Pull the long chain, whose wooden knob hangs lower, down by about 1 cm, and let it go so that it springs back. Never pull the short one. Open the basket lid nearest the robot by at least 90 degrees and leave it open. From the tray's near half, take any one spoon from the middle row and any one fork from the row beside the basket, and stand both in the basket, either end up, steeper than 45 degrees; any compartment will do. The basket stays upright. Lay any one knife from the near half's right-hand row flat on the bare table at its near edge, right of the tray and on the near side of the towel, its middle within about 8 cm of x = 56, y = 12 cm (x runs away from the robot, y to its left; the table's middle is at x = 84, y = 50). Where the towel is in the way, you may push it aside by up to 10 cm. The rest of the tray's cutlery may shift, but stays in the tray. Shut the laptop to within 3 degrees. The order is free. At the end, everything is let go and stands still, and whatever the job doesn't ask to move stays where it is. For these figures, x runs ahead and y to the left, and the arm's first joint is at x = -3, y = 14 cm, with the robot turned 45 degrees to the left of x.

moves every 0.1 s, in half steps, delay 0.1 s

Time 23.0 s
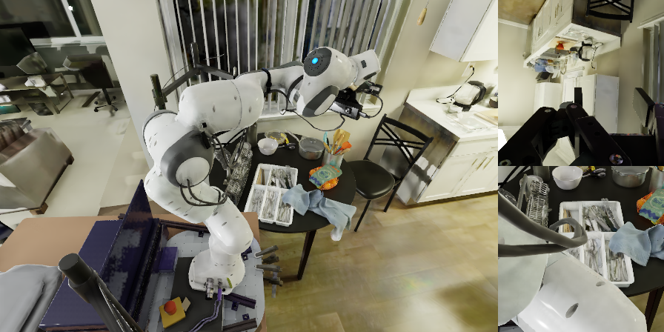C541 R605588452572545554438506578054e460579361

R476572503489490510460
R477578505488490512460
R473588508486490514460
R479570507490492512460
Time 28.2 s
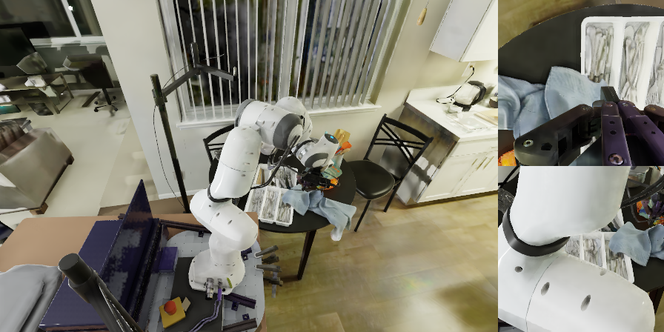C541 R572734477481598509405479523000e515594410

R512520502492496501500
R512520500492498501500
R512516500492498499500
R512510498494500499500
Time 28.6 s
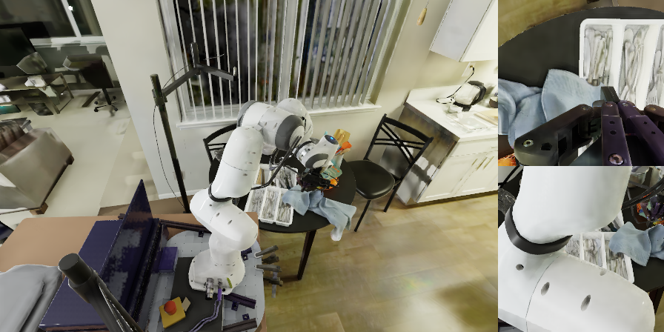C541 R572736477479597507405478522000e517596412

R514504498
R514500498
R514500498
R514500496
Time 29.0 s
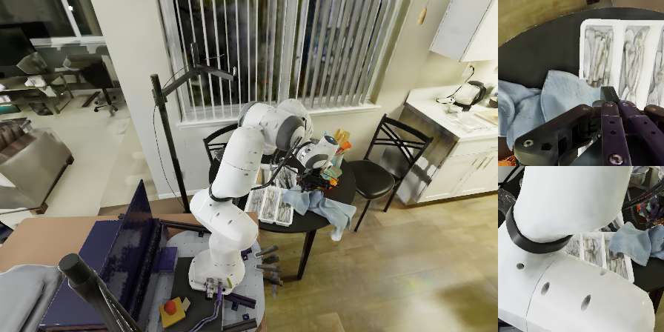C541 R572737477479597507405478521000e517597413

R512500496
R510500497
R506500497
hold
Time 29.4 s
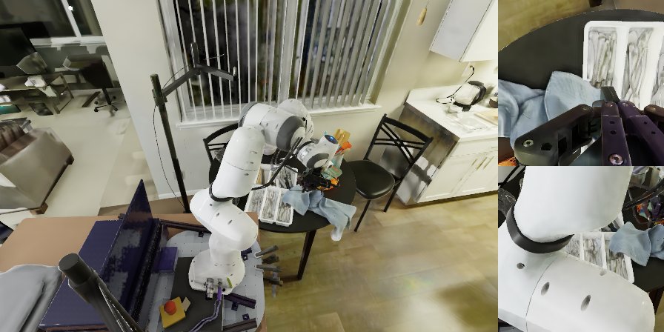C541 R573737477480598505405479522000e518598413

hold
hold
hold
hold
